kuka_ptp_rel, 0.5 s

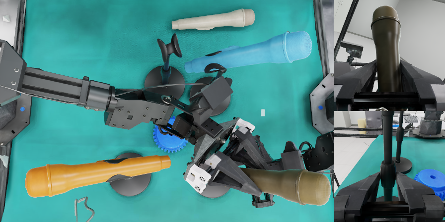R joints 41 15 60 -146 73 172, -171 -110 124, -15 99 -7, 99 15 -1, 23. L joints -7 27 -1 -138 51 112, -177 -143 312, -61 -76 24, -61 64 48, 33. Camera -161 5 798, 20 1 -98, 1 -100 -1

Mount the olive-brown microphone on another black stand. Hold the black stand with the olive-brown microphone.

R: PTP_REL {A1 -0.27, A2 -0.11, A3 0.11, A4 0.02, A5 -0.12, A6 -0.28}
R: GRIP(0.0)
L: PTP_REL {A1 -0.01, A2 -0.65, A3 2.93, A4 -1.22, A5 1.69, A6 1.92}
L: GRIP(0.0)
